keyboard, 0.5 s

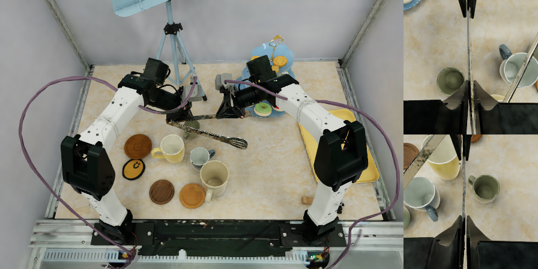R 28 759 505, -90 44 -4, -4 2 100, 4. L -64 763 497, 77 63 4, 5 0 -100, 6. Camera 950, -3 87 49, 100 4 0

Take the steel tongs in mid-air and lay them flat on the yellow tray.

R> w1 x4 L> d1 r1 s1 z20
